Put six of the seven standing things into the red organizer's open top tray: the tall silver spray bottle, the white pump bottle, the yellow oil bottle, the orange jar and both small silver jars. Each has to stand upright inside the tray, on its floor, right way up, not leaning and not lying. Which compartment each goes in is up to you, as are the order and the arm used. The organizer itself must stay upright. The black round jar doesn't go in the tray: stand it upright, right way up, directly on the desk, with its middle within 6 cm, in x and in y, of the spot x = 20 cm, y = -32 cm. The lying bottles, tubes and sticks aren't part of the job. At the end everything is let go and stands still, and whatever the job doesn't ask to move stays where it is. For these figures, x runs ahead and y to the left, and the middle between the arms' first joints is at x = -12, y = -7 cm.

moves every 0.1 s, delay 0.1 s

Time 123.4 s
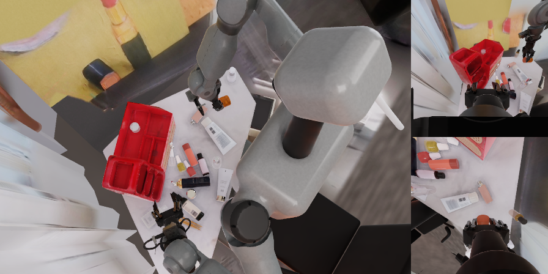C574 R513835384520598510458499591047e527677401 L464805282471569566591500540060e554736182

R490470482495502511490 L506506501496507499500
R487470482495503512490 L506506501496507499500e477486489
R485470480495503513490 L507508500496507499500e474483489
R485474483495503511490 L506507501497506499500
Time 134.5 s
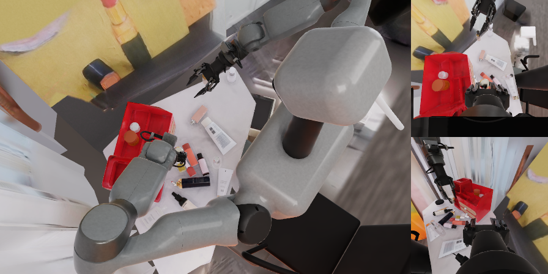C574 R488803387434561456445500583058e614704430 L476803327512594532595499468039e450669245

R515507521503497497500 L491490515
R514507520503497497500 L492491515500497501490
R522510520503494495500 L491489519500495500490
R525512527505494494500 L488486524501496501490e508485520
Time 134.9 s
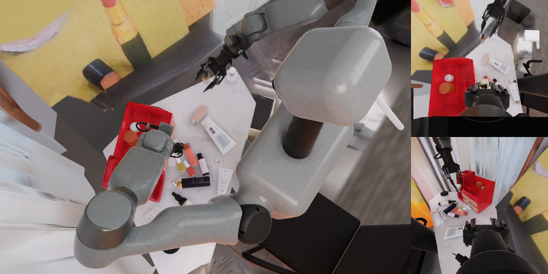C574 R496807394442567453438500578058e617704429 L472799333510594532596499472039e452664251

R515508519503497497500 L491491515e509483519
R515507518503497497500 L490493515500497501490
R523511520505494495500 L488493518499494500490
R526512526506493494500 L486491524500495500490
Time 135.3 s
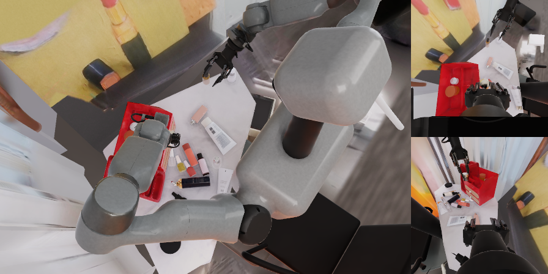C574 R505811402450573453431500573058e619704428 L468796340508594533598499478039e455659258

R515507518503496496500 L491494516501497500490e507491517
R514506518504497497500 L490497516501496500490e507491520
R522510520505494495500e504502498 L486499518499495501490
R526511524506493495500 L482499523500494501490
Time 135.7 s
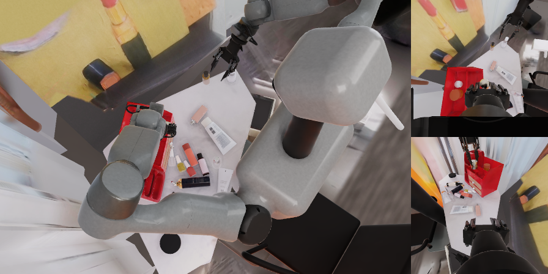C574 R513815409460579454425500567058e620704428 L464794347506594533599499484039e456658264

R515507517504496497500 L490499516501496501490
R515506516503497497500 L490504513500497500490e502500516
R521508519504495497500 L489508514e502502520
R521509521504495497500 L486508514500498501490
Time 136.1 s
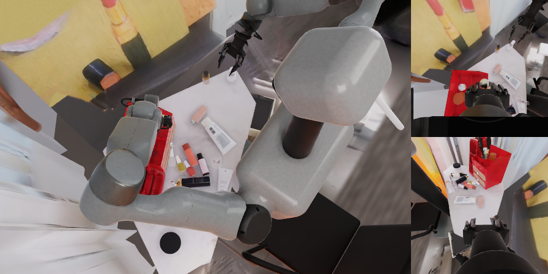C574 R521818416467584457420500560058e621705427 L460795354505594534599499488039e456658270

R517508517503497498500 L488507511500497501490
R514507514502499499500 L494507507
R511506510 L496507506
R510506509501500499500 L498506504
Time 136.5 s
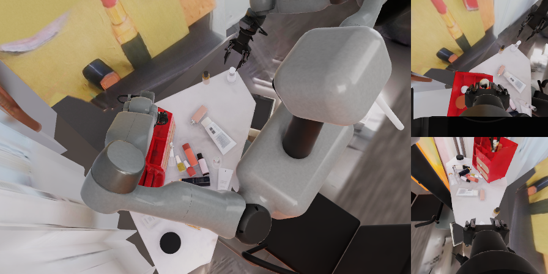C574 R527821422470586458419499558058e622706427 L456798357503594534600500491039e455661274

R508505507 L499505504
R506503505 L499504504
R506503504 L499504503
R506504504 L499503503
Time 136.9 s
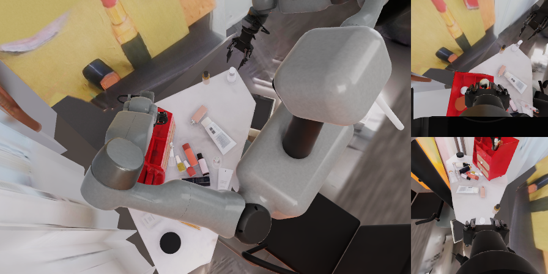C574 R529822424471586459418499558058e623706426 L456800358503594534600500491039e454662276

R506504504 L499503503
R506503504 L499502503
R505503504 L500502503
R503502502 L500501502
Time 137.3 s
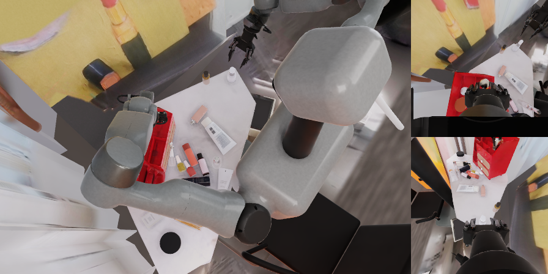C574 R531823426470586459418499558058e624707426 L455801358503594534600500491039e454663277

R502501501
hold
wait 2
R499510499500499500493 L500510502
R497518498500499500493 L500518502
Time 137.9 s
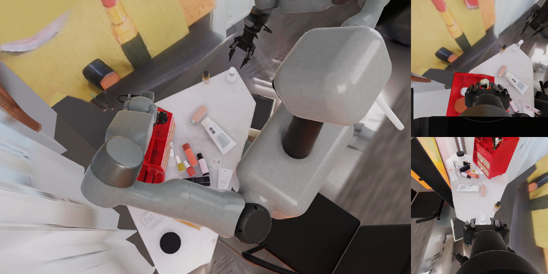C574 R530824426470586459418499558056e623706427 L455802359503594534600500491039e453664278

R499518497500500499495 L500517500
R499514496 L499513499e492513499
R498512496 L498512499e492513497
R498511496 L501510499
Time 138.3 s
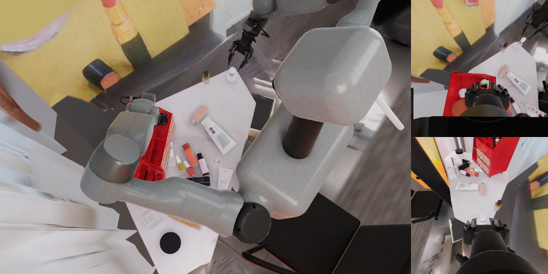C574 R529830425470586459418499558052e618705429 L456809359503594534600500491039e451668279

R499509496 L500507500
R499508497 L499506500
R499504498 L499504500
R499504499 L499504500
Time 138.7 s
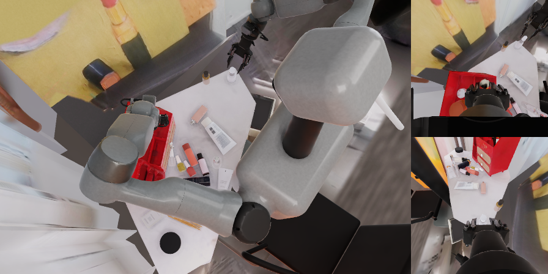C574 R529833424471586459418500557052e615705430 L456811359503594534600500491039e450671280

R498505499 L499504500
R498506498 L500505499e495507497
R498506498 L500506499e495508496
R499503499 L500503499
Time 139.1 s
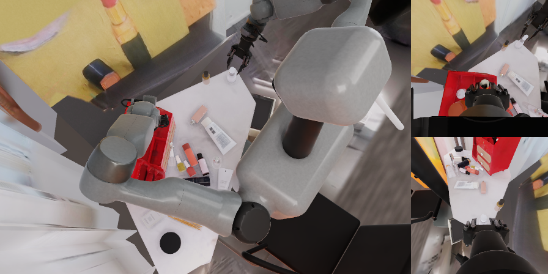C574 R529835423471586459418500558052e613705430 L456813359503594534600500491039e449673280

hold
hold
hold
R499500500500500500460 L499500500500499499514
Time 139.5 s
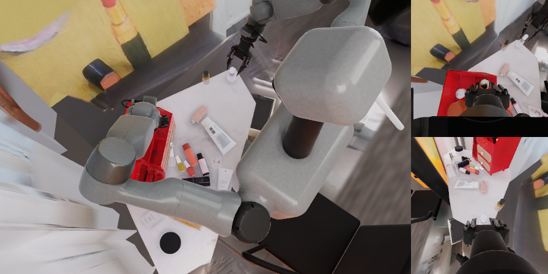C574 R529835423471586459418500557052e613705430 L456813359503594534600500491039e448674279

R499500500500500500460 L499500500500499500513
R499500500500500500460 L500500500500500500511
R499500500500500500472
R499500500500500500472
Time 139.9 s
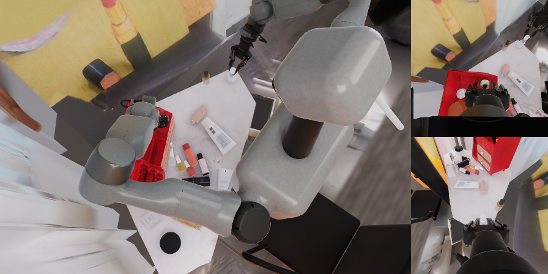C574 R529835423471586459418500557029e613705430 L455813359503594534600500491051e448674279

R500500500500500500472
hold
R500488500 L500493499
R500476500 L501486498
R495466498 L501482498
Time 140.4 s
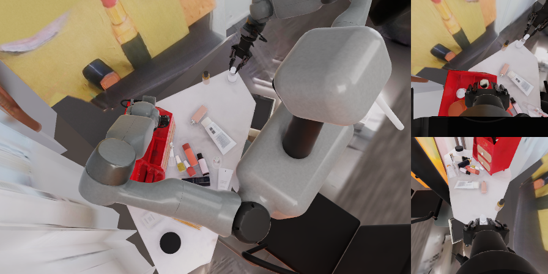C574 R529832423472587459418501557029e616705429 L455811359503594534600500491051e449672278

R492462497 L503482497
R490461496 L503482497
R483464492500499502490 L508483495501503500500
R478467487 L512483492502506500500
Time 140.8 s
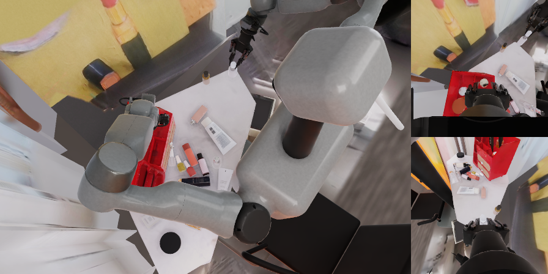C574 R527820422472587459418501558029e622705427 L456805357503594534600500490051e451668275

R477469484500498501490 L514483490501507499500
R485479489 L508489493500504499500e509485497
R484482487 L508493493501505500500e508487499
R480481482500498500490 L511495489501507500500
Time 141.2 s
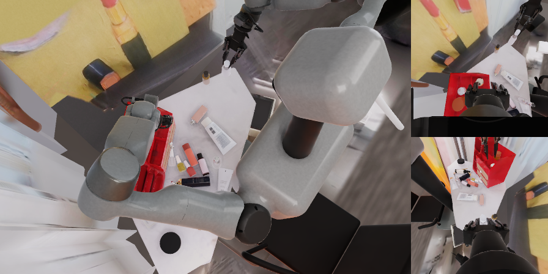C574 R520810417472586458418501557029e621703427 L461799355507593536598500481051e453662270

R475476478501497501490 L515494487501508500500
R483483486 L509496491500505500500
R483484485 L511498492500505499500
R479483482500498500490 L512499490501507500500
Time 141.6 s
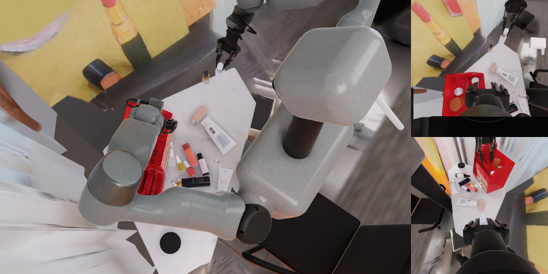C574 R512803410472586458417500556029e616699428 L466797351511593535596500472051e455660268

R475479477500497500490 L515499487501508500500
R484486484 L511499491501505499500
R485488483500497500490 L510501491501505499500
R481485480 L512502489501507499500
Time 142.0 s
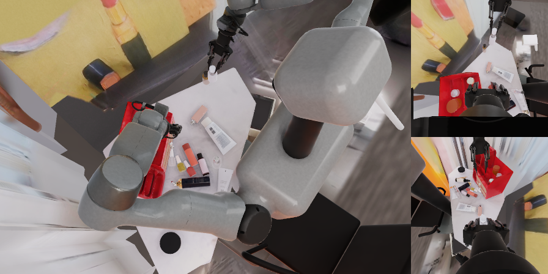C574 R505796403473586457416500554029e610694430 L471796348514592536593500462051e455659266

R476481476501497500490 L515502488501508499500
R484487483 L510501492500505500500
R485488483 L510503491500505499500
R481486480500498500490 L512504490501507499500e496504493
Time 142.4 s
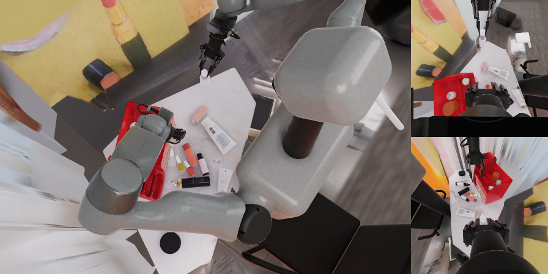C574 R497791396474586457415500553029e602690430 L476797344518592535589500454051e455659264

R477482475500496500490 L514505488501507499500
R485489483 L511503492501505499500
R484490484e482496501 L511504492500505499500
R480487480500498500490e478494500 L513505490500507499500
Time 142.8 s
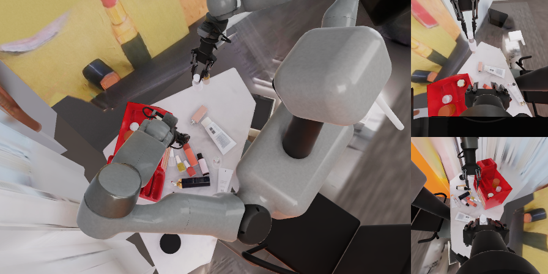C574 R490785388475586456414500550029e594686431 L480798341522591535584500446051e454660263

R475483475500497501490 L515506488501508499500
R483489484 L510504491500505499500
R483491484501498500490 L510504491500505499500
R479489481500497499490 L511505491501507499500e496506497
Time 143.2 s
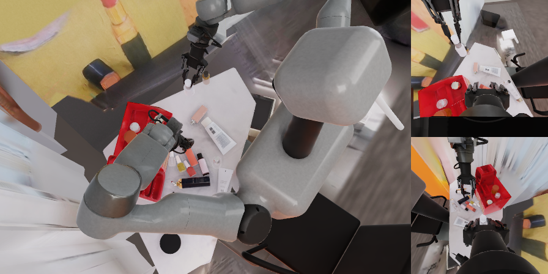C574 R482780380475586456412500548029e585683430 L485800338526590534578501438051e454661262

R474486476500496500490 L514507488501508498500e495507497
R483491484 L510505492500505499500
R482492484501498500490 L510505492500505499500
R477491481501498499490 L512505491500507499500
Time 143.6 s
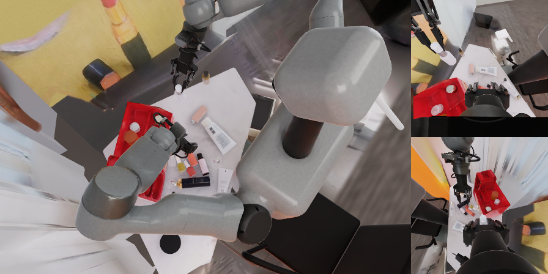C574 R474776373477586455411500545029e575680428 L489802335530590533572501431051e453662262

R472489476500497500490 L514506489500508499500
R481493484 L510505492500505499500
R480496486501497500490e474490489 L510505491500505499500e496506499
R474495483501497500490e467489486 L511506490500507499500
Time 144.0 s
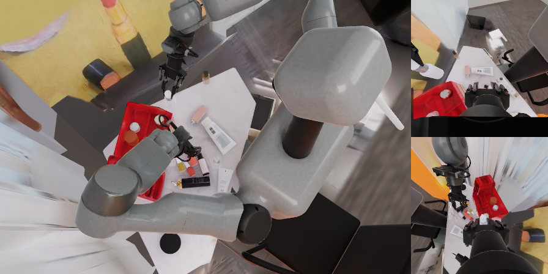C574 R465773366479586454409500542029e565677425 L493804332534589530566501424051e452663263

R470494479501496500490 L514506490501508498500
R479496485 L510504494501505499500
R478501487500497500490 L509505492500505499500
R472504488 L511506491500507499500
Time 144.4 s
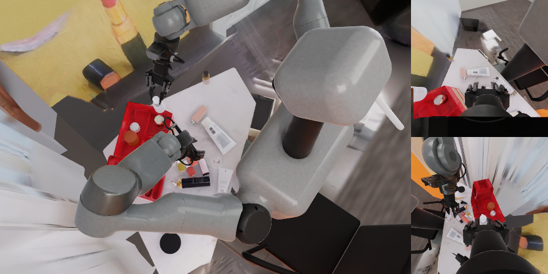C574 R455771360480586454408499539029e553676420 L497805329538588528558501419051e451665264

R466505485500497500490 L513507489500508498500
R478504488500497499490 L510505492500506498500
R479511495 L510507491499506499500
R478516500500498500490 L512508489500507499500
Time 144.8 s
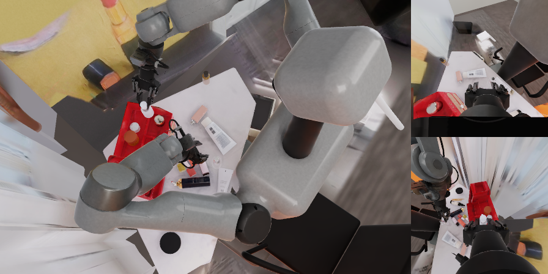C574 R445773356481586453407500536029e543678416 L501807326542587525551500414051e450667265

R478519501 L513507489500507499500e495509503
R485515500 L510506492500504499500
R492514502 L508505495
R497513504 L507505496500501499500
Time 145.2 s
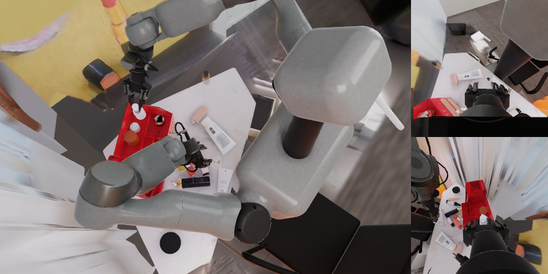C574 R437780356482586453406499535029e536682413 L506810323544587522544500410051e449669267

R499513505 L507505495
R499510504 L505504496500501500500
R499508503500499500490 L504504495
R499507502 L503503496
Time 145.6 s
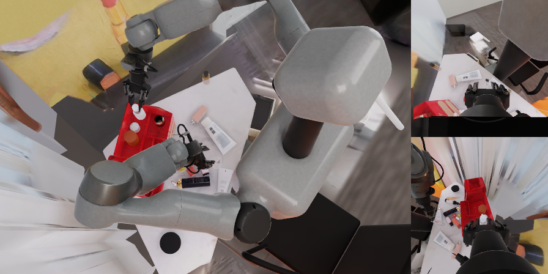C574 R437784358482586453406499535029e535685413 L508811322545587522543501410051e448671267

R500506502 L503503496
R500506502 L503503497
R499506503e499509503 L503504496499501500500
R499505502e500509503 L503503496
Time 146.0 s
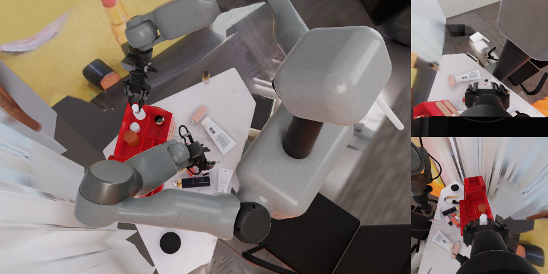C574 R436786359482587453406499534029e534686413 L509812321545587522543500410051e448672268

L501502498
hold
hold
hold
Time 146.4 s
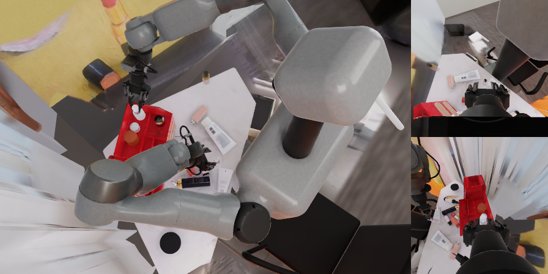C574 R436787359483586453406500534029e534689413 L509813321545587521542500409051e447673270

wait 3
R500507501 L503508499
R499515501 L505516499
R499519500 L507521499
R500518500 L506520501
R501515499 L505516502
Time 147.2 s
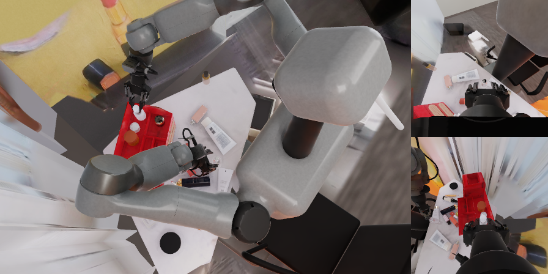C574 R436792360483586453406500534029e533691414 L512820320545587521542499409051e445678273

R500510499 L503509502
R500508499 L502507502e496511501
R500507499 L502508503e496512501
R500507499e500510502 L502507504
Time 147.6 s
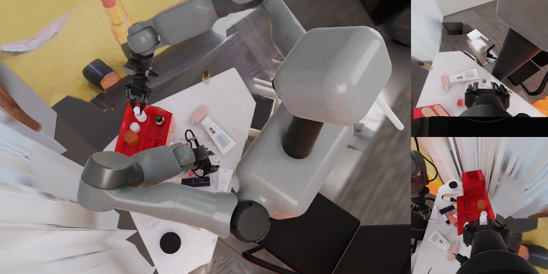C574 R436795360482586453406500534029e532693414 L513824320545587520542499409051e444683276

R500507499e500510503 L502506503
R500504498 L501504503
R501504499 L501504502
R500505499 L501504503
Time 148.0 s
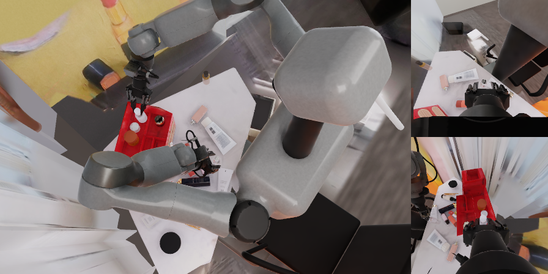C574 R436797359483586453406500534029e532695414 L514826321545587520542499409051e443685277

R500506500 L502505502
R500504500 L501503502
L500501502
L500500502
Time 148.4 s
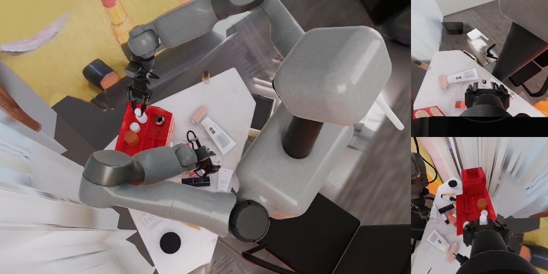C574 R436798359483586453406500534029e532696414 L514828321545587520542499409051e443687278

L500500502
hold
hold
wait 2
R500500499500500500521 L500500500500500500460
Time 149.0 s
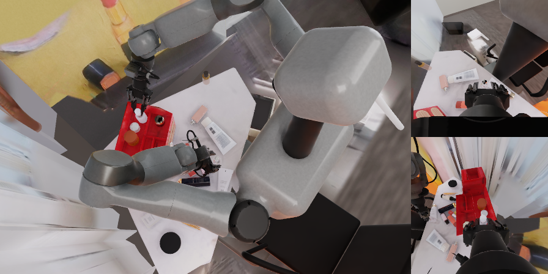C574 R436799359483586453406500534029e532696414 L514828322545587521542500409051e443687278

R500500499500500500521 L500500500500500500460
R500500499500500500518 L500500500500500500461
R500500499500500500505 L500500500500500500473
L500500500500500500473
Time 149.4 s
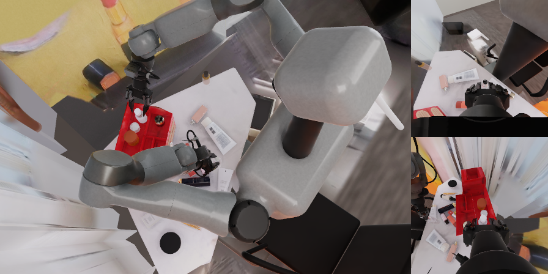C574 R436799360482586453406500534048e532696414 L514828322545587521542500409029e443686278

L500500500500500500473
hold
R500489500 L497489502
R500477500 L494477505
R502469504 L488461508
R505468509 L484452508501498500490
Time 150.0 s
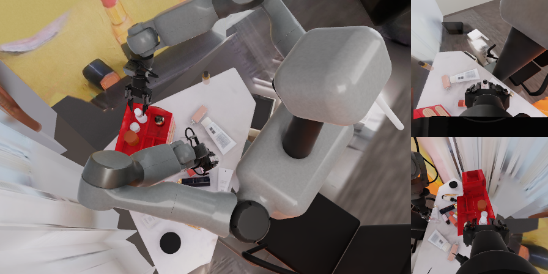C574 R436792359483586453406500534048e534693415 L511820322545587520542499409029e445680273

R513480518 L482455508501496500490e509468458
R518490523 L484463506501495500490e508478460
R522497527 L484466506501494500490
R515498519 L490477504501497500490
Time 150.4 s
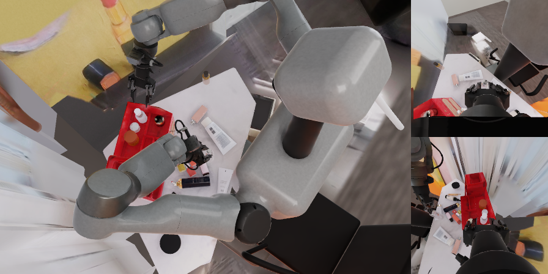C574 R441787366482586453406499534048e539689418 L505805325544587523547499412029e448669261

R517503519 L487479504501497500490
R523508521 L482474502500496499490
R527511527 L477470504501495500490
R518506519 L483480504501496501490
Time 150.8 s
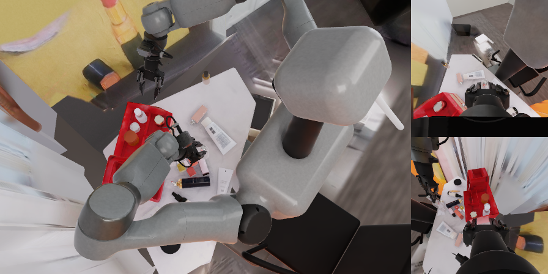C574 R448789374482586453406499534048e547689422 L499795325543587525551499414029e452663252

R518507517 L482483503501496500490e506497479
R522511519 L476479501500496499490e506498475
R526515525e525510512 L469475505500495500490
R518510518e518509509 L479484504501496501490
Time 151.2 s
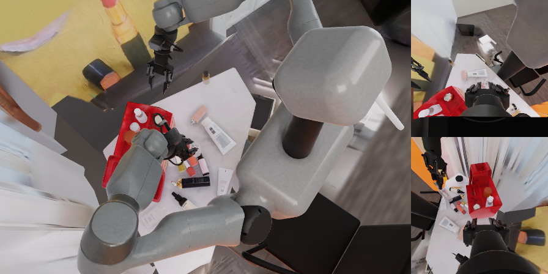C574 R457793383482587453406499534048e555691426 L489786326542587527556499417029e456660243

R518510515 L478487503501497500490
R522513517 L473484501500497499490
R527518522 L465481504501496501490
R519513516 L476487503501497501490
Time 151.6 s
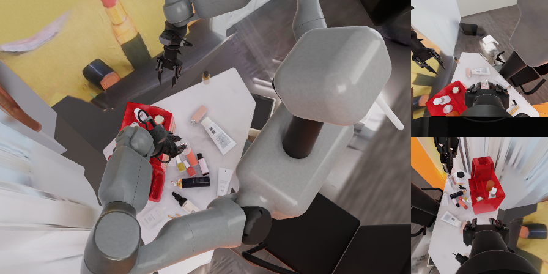C574 R465798390482586453406499534048e562693429 L479780327540587529559500419029e458659238

R518512515 L477489502501497500490e500505490
R521514518 L471488501e498507490
R527519522 L463486503501497500490
R519513515 L475490503
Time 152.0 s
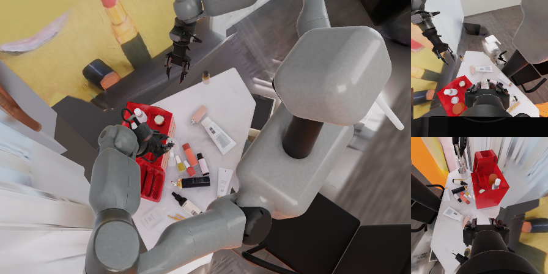C574 R472803397482586453406499534048e567696431 L468775327540587530561499421029e459660235

R519513515 L475492502
R521515518 L470492501500498499490
R527520523 L461491502500497500490
R519514516 L474494501
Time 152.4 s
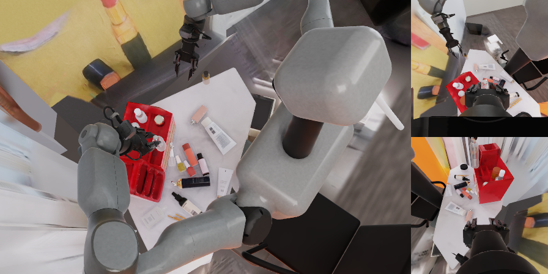C574 R479809403482586453406499533048e573698433 L457772327539587531562499422029e458661235

R518513516 L474496501e495508499
R521515518 L470497500e493510501
R527519524 L461496501501498500490
R520513517 L473497501
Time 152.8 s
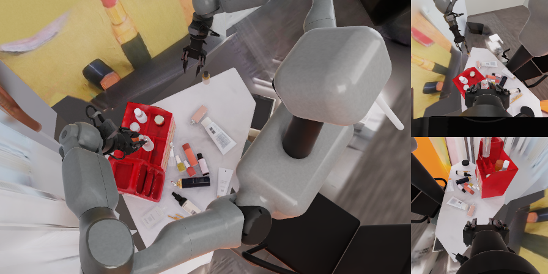C574 R487815410482586453406499533048e578700434 L445771327539587531563499422029e456664237

R518513516 L474502500
R520515518 L472506499
R523517520 L468507499
R520514517 L474505500
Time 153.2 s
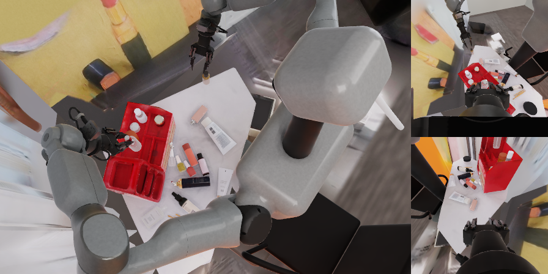C574 R494820416482586453406499534048e581703434 L435773326539587531564499423029e453667239

R515511513 L483506500
R512510510 L490508499
R510509508 L494508499
R509508507 L495507499
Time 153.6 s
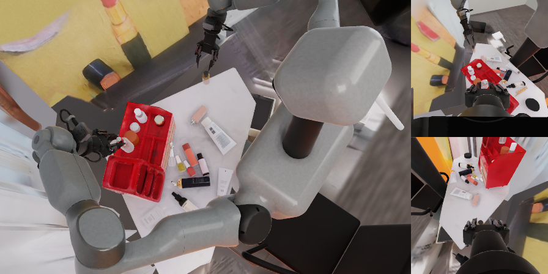C574 R498823420482586453406499534048e583704434 L430776326539587531564499423029e451669241

R507507507 L496506500
R506506506 L497505500
R505505505 L497504500
R505504505 L497503499
